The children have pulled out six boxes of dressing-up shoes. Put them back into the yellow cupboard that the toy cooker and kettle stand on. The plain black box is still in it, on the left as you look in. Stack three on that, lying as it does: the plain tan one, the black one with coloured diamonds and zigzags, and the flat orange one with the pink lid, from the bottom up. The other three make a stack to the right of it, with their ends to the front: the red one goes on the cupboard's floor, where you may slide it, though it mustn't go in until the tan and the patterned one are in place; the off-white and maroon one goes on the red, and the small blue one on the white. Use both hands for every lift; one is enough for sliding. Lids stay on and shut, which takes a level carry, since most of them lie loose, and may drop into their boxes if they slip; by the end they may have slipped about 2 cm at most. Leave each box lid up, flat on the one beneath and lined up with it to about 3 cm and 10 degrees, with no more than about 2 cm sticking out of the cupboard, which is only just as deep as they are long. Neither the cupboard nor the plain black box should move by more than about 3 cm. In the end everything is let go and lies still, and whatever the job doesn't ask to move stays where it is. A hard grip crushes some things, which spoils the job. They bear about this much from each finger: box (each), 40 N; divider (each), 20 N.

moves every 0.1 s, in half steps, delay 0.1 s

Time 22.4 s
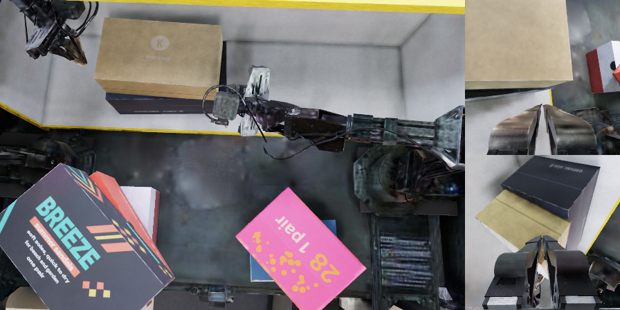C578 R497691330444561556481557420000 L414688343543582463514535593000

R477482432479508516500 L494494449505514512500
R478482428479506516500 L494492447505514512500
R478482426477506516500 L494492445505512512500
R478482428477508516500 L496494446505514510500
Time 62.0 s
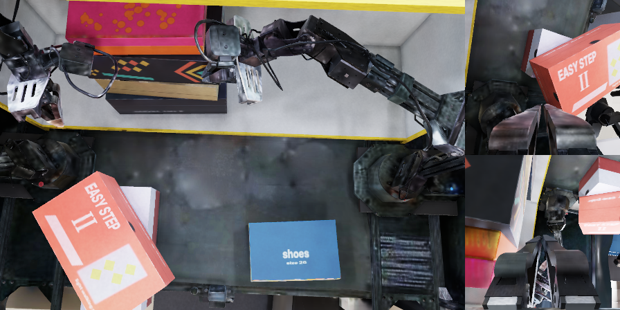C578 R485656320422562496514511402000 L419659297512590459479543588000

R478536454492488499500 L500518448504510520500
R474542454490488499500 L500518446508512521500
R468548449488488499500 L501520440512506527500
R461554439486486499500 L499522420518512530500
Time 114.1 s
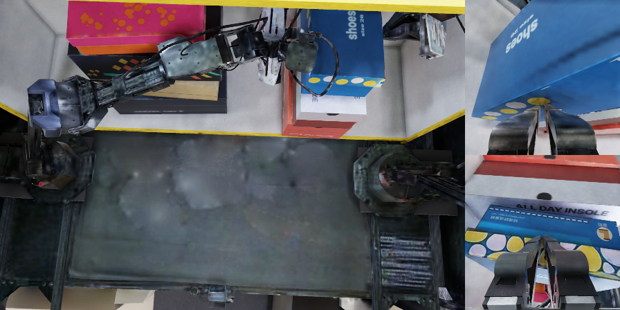C578 R576661346444582511495511401000 L539663347575551542503434575000

R455512504497488518500 L518500473503506490500
R454506502497488516500 L516490471503506490500
R461506505495490514500 L512488479502504494500
R469508508493492509500 L507488489502502494500
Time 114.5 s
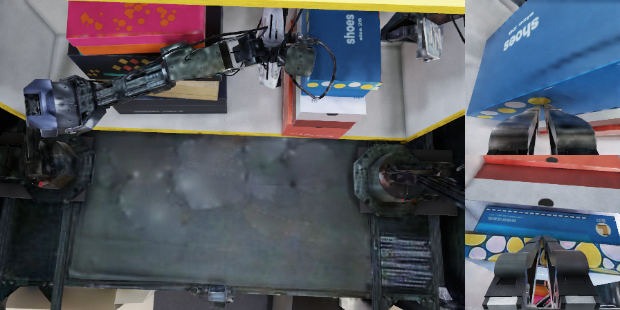C578 R576664347443581513495512401000 L540666348576550543502433574000

R479508510493492507500 L500488496
R489510511493494507500 L492484501502500496500
R497508512493494507500 L486482501
R501504514493496507500 L480476502
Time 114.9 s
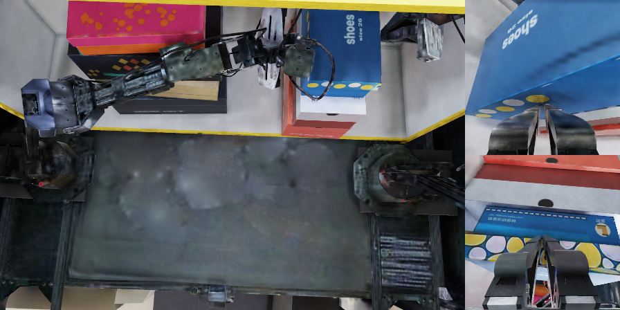C578 R576664347443581512496512401000 L539667348575550543502433574000

R505502514494498505500 L478466502502500494500
R505502518496500506500 L482458503503500492500
R506498519 L482456505505498492500
R510496521 L481456506505498492500
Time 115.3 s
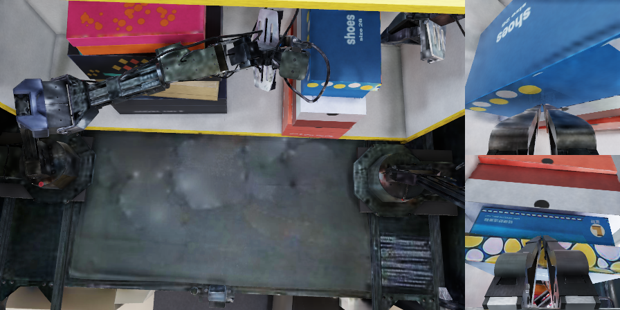C578 R577664345442581509498510401000 L537668347575551542504434575000

R514494523 L479456506505498492500
R512494523 L481456506503500492500
R506498523 L485458507503500492500
R500500522 L489464507505498492500
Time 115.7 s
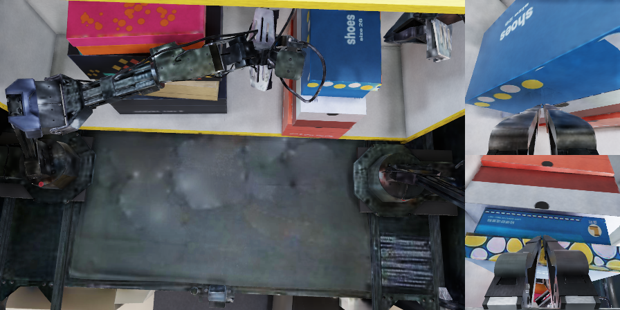C578 R579663345442581509498510401000 L535667346575551542503434575000

R500502522 L493466511504498494500
R500502522 L493466509504498494500
R501502518 L493464511505498492500
R499500512 L495464510505498492500
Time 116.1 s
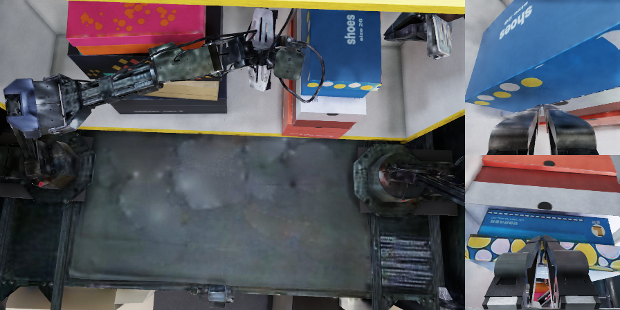C578 R579663347441580509497509400000 L535667346575551542504434575000

R500498504 L495468508502498494500
R500500502 L495478508
R500500500 L495486508
L498490504
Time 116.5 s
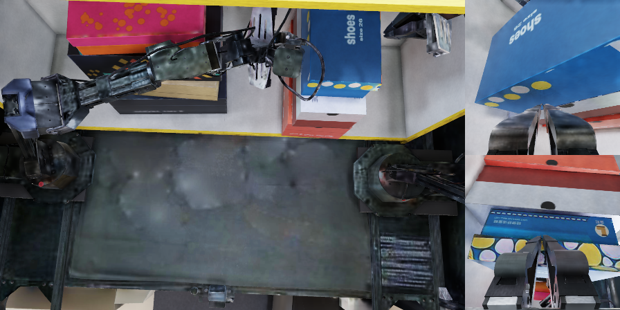C578 R579663348440580509497509400000 L534663346576549543502432574000

L498496504
hold
hold
hold
